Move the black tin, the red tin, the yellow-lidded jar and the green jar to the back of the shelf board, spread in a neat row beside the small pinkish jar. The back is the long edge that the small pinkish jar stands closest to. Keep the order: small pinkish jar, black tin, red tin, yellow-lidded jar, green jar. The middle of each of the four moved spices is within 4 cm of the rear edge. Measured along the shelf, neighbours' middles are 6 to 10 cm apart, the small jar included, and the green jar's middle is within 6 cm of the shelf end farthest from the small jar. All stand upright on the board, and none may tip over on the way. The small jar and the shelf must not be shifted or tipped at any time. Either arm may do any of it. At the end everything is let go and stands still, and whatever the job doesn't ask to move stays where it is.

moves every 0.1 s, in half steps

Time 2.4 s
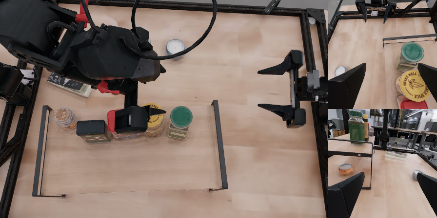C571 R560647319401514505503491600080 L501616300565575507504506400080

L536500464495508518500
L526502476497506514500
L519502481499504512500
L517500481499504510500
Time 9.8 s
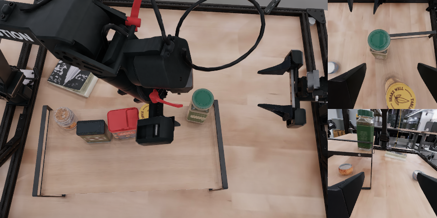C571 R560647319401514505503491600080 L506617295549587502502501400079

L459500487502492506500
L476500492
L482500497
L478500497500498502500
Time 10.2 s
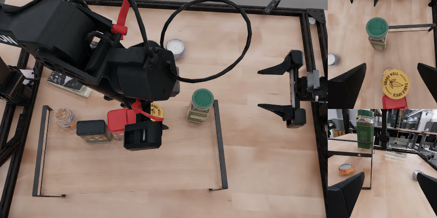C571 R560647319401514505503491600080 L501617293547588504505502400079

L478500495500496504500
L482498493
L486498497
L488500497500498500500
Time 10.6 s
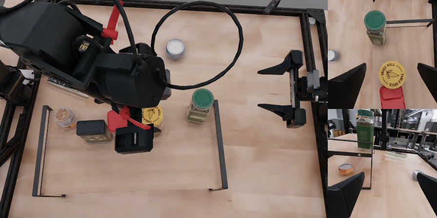C571 R560647319401514505503491600080 L497617292545589505507502400079

L490500497
L490498497500496502500
L490498497
L492498499
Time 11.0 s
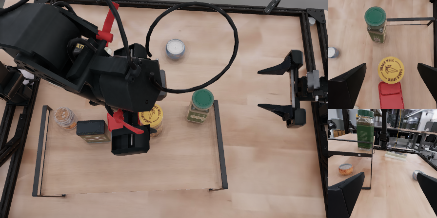C571 R560647319401514505503491600080 L495616291545589506508502400079

L496502500
hold
hold
hold
L500518502500500500493
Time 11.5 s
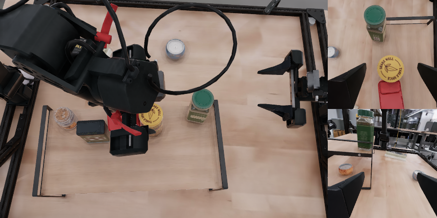C571 R560647319401514505503491600080 L495617291545589506508502400078

L500532500500500500493
L500536500500500500495
L500526500
L500522502
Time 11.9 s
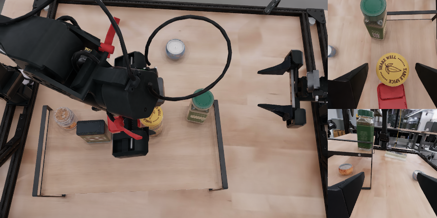C571 R560647319401514505503491600080 L495623292545589506508502400073

L500516500
L500514500
L500510500
L500510500
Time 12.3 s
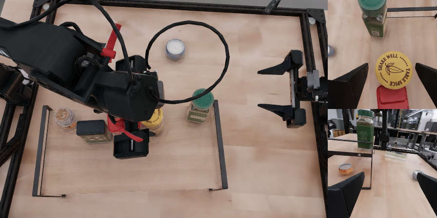C571 R560647319401514505503491600080 L495626292545589506508502400073

L500510500
L500510500
L500508500
L500504500500500500464
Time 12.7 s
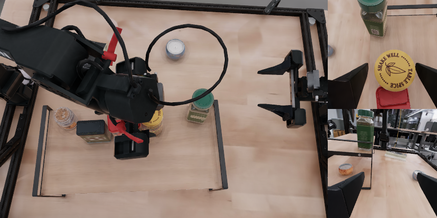C571 R560647319401514505503491600080 L495628292545589506508502400067

L500500500500500500464
L500500500500500500476
L500498500500500500487
L500500500500500500486
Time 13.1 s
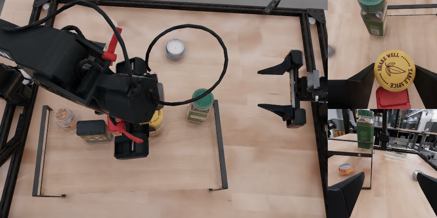C571 R560647319401514505503491600080 L495628292545589506508502400050

L500498500500500500486
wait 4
L506488504
L511476511
L521480521
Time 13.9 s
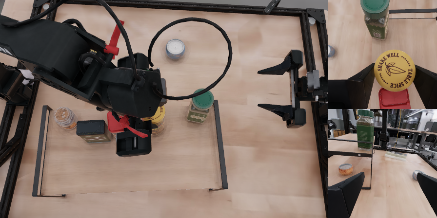C571 R560647319401514505503491600080 L496625293544589506509502400050

L524494526
L522500524
L519500519
L515498513
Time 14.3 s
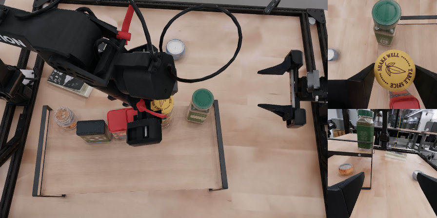C571 R560647319401514505503491600080 L500625297544590506509502400050

L509504511
L504508504
L502510504
L504508504
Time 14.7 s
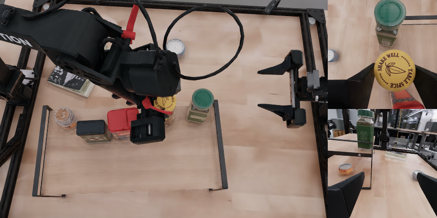C571 R560647319401514505503491600080 L502627298544590506509502400050

L504508504
L504508504
L502506502
hold
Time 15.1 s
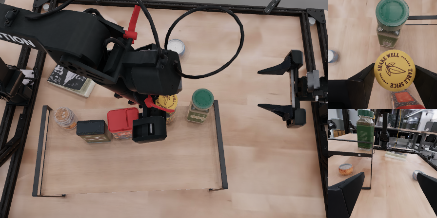C571 R560647319401514505503491600080 L502628299544589506509502400050

hold
hold
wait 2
L500502500500500500516
L500502500500500500516
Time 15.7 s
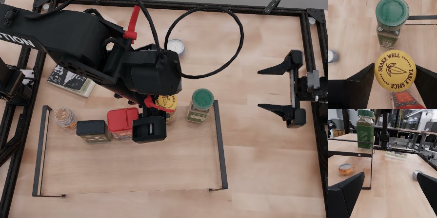C571 R560647319401514505503491600080 L502628299544589506509502400058

L500500502500500500513
hold
hold
hold
hold
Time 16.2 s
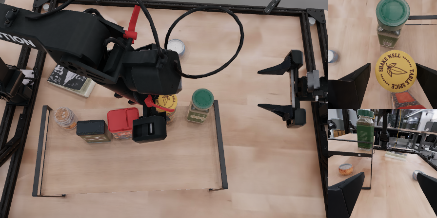C571 R560647319401514505503491600080 L502628299544589506509502400065

L494486496500500500515
L486472493500500500515
L465464486500496502509
L445466480500492504500
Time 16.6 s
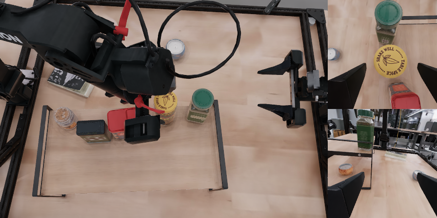C571 R560647319401514505503491600080 L498623297543590506510502401079

L461480485500492502500
L465496488500492502500
L461506487500492502500
L457508483500494504500
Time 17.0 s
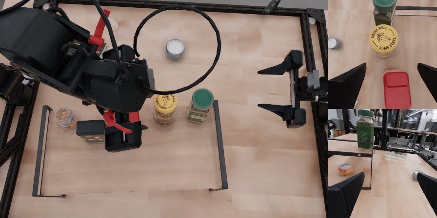C571 R560647319401514505503491600080 L489621294542590508515502401079

L465506488500494502500
L480504493
L484502495500496500500
L482502495
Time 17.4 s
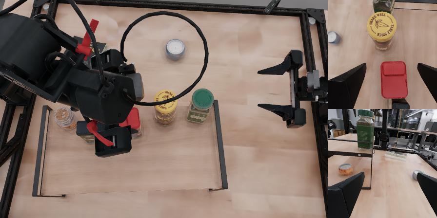C571 R560647319401514505503491600080 L485622292541591510518503402079

L482504495500498502500
L486504495
L488502497500498502500
L488502497
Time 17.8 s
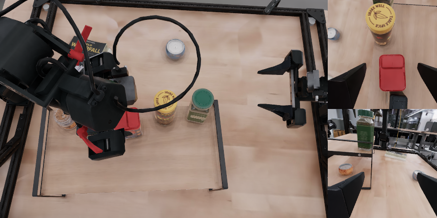C571 R560647319401514505503491600080 L482622291540591510519503402079

L490502495500498500500
L490502495
L492502497500496500500
L496502500
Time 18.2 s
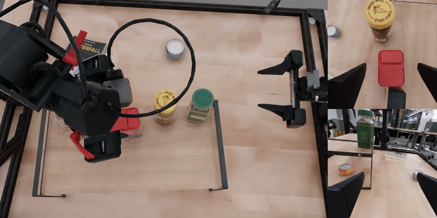C571 R560647319401514505503491600080 L480623291540591511520503402079

hold
hold
hold
L498516498500502500491
L500530498500502500491
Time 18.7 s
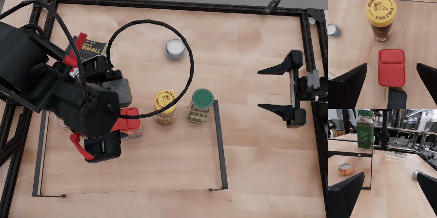C571 R560647319401514505503491600080 L480625291539591511521503402074

L500532500500500500494
L500524500
L500518500
L500516500
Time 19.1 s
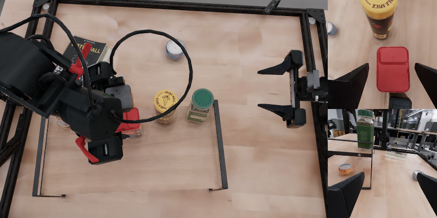C571 R560647319401514505503491600080 L480630291540591511520503402071

L500512500
L500510500
L500508500
L500508500
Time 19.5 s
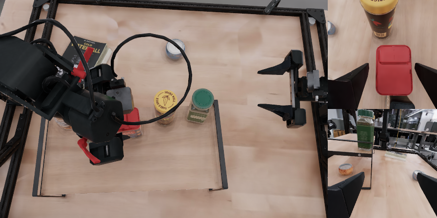C571 R560647319401514505503491600080 L480632291540591511520503402071

L500510500
L500506500
L500504500500500502464
L500500500500500500464
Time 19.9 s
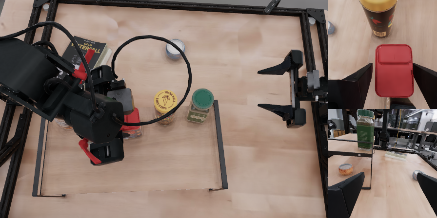C571 R560647319401514505503491600080 L480633291539591511520503402054

L500500500500500500476
L498500500500500500486
L500500500500500500486
L500500500500500500486
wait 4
L502488504500502500490
L503476508
